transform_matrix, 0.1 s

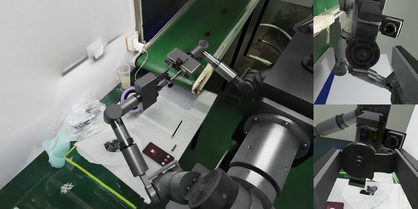R 453 -16 352, 1 100 -2, 98 -1 18, 40. L 449 9 350, -11 -99 0, -1 0 100, 45. Camera 63 534 969, 41 -49 -77, -77 -63 -1
right matrix: -0.182 0.983 0.011 0.453 0.025 -0.007 1.000 -0.016 0.983 0.182 -0.023 0.352; gripper: 0.040
left matrix: 0.993 -0.014 -0.115 0.449 -0.115 -0.001 -0.993 0.009 0.014 1.000 -0.002 0.350; gripper: 0.045

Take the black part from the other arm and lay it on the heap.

right matrix: -0.183 0.983 0.010 0.453 0.025 -0.006 1.000 -0.016 0.983 0.183 -0.023 0.352; gripper: 0.000
left matrix: 0.993 -0.011 -0.118 0.448 -0.118 -0.006 -0.993 0.004 0.011 1.000 -0.007 0.350; gripper: 0.039
